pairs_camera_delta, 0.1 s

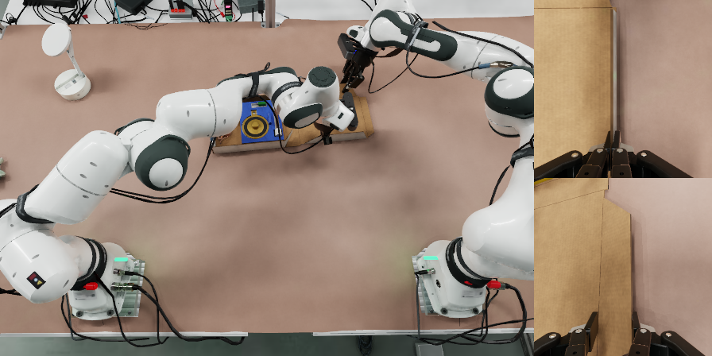R 296 -346 1207, -32 62 72, -9 -77 63, 40. L 207 -144 1120, 18 33 93, 9 93 -35, 4. Camera 1037, -1 -34 -94

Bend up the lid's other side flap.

R: position x=+2 y=+6 z=-17 rotation rx=+0.7 ry=+1.4 rz=-0.6 grip=+1 | L: position x=+0 y=+0 z=+0 grip=-4
